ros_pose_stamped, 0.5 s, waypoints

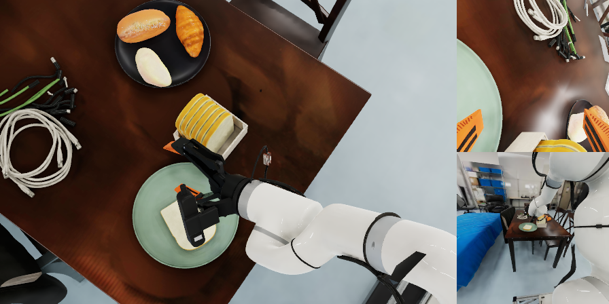R 842 86 119, 85 11 -52, 51 -44 74, 120. Camera 558 249 1429, 15 -20 -97, -81 -58 0
pose: {position: {x: 0.8424, y: 0.0865, z: 0.1189}, orientation: {x: 0.724, y: 0.484, z: 0.440, w: 0.219}}
gripper: {position: 0.1197}

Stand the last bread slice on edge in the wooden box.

pose: {position: {x: 0.8496, y: 0.1136, z: 0.1066}, orientation: {x: 0.663, y: 0.625, z: 0.338, w: 0.236}}
gripper: {position: 0.1199}
